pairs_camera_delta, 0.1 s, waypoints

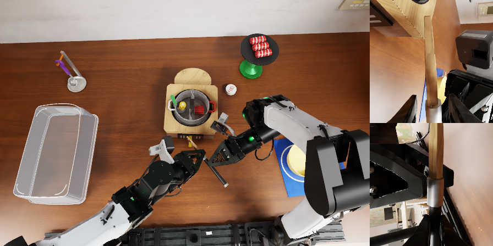R 79 112 665, -83 53 19, 29 12 95, 10. L 41 94 673, 70 -42 58, 33 -53 -78, 28. Camera 796, 0 -36 -93

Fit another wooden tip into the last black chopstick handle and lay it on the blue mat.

R: position x=+1 y=+1 z=+1 rotation rx=+0.5 ry=+0.3 rz=-0.9 grip=-10 | L: position x=-19 y=+5 z=-7 rotation rx=+0.3 ry=-1.1 rz=-1.7 grip=+1
